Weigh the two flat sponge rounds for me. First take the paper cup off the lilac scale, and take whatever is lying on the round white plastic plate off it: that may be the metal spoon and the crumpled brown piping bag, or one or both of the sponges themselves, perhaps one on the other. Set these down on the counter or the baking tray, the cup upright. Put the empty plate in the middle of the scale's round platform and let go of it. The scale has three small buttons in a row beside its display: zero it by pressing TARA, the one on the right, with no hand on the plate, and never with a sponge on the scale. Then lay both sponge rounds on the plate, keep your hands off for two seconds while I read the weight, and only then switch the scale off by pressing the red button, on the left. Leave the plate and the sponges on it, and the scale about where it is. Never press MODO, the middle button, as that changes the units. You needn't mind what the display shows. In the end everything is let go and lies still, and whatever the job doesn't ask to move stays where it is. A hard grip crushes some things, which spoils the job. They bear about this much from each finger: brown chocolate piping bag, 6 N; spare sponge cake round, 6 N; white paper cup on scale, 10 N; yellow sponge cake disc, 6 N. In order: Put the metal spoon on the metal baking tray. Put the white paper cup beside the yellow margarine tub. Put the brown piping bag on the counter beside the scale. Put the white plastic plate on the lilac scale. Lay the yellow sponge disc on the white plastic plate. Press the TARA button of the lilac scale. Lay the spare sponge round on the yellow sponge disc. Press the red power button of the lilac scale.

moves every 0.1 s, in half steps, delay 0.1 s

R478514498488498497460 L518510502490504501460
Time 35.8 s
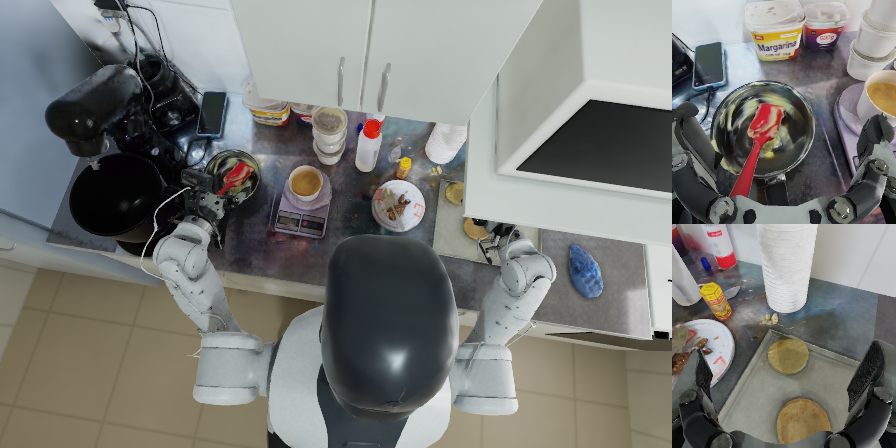C573 R604739346479527594598501522121e589765228 L429733355528526592596500470120e437761238

R457528496477498494460 L539518504478506502460
R425538494465494488460 L567522507466512506460
R406550490454492485460 L585528509458516506460
R400544490452490485460e564478552 L594530512455518509460e425466572
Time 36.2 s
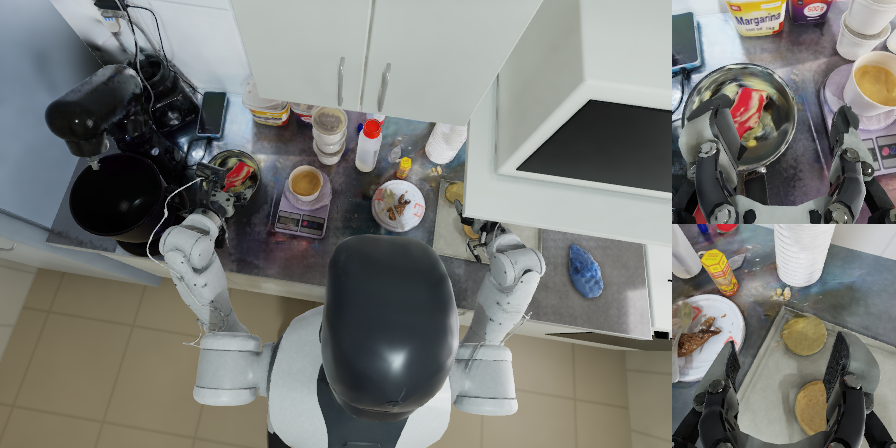C573 R594747345480548585598501522069e593764231 L438739355532545583594496466070e432759244

R404542490452490485470e607452563 L594530512455518509467e400446577
R408544486452488483486 L587536509453518511482
R408544484452488483500 L585536509453518509493
R411546475453488477500e622340626 L561528508465514510500e426410576
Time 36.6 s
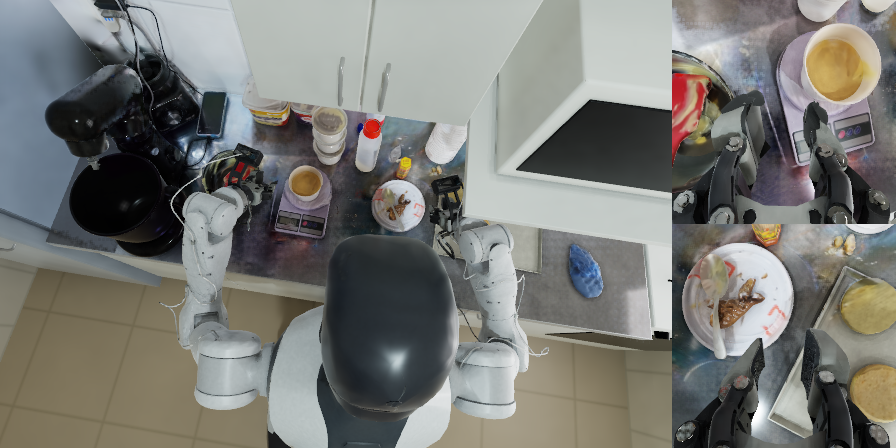C573 R573757342479576561596504527033e612752245 L458746357539571558590485458031e416749259

R404544470455490477500e557344643 L539522508475508509500
R421530472464492480500e519364625 L519510506488504505500
R441518478472492483500e497388603 L506502503e473468509
R479504496489496487500 Le474474499
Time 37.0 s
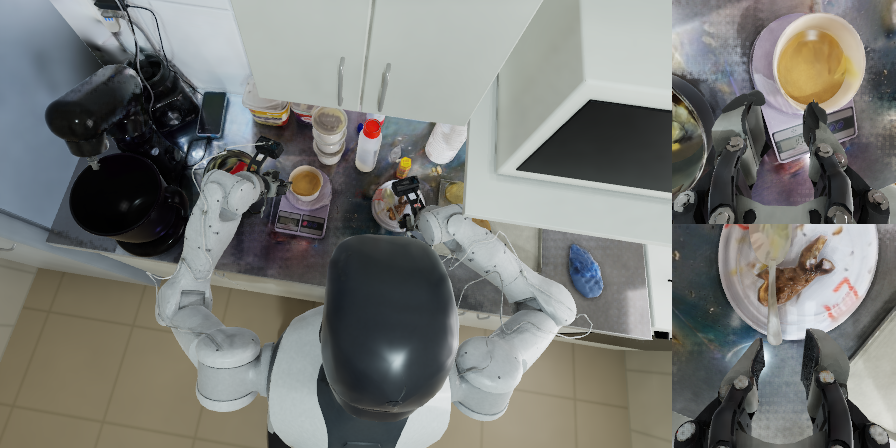C573 R555765335485592535594503533033e625727267 L466749358539580545588482456030e408737270

R496496504 L494502501
hold
hold
hold
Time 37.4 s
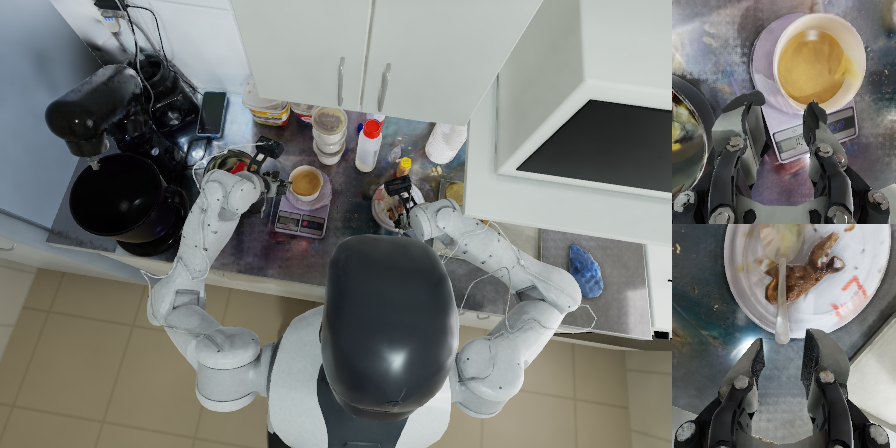C573 R553765335488594532594500534033e624720273 L465749358538581545588483455030e405734270

hold
R497518506 L506518517
R493536511 L512538537
R492546505 L518546536e502490516
R494544503e500492504 L517540528e496482515
R498538500e504486504 L510536521
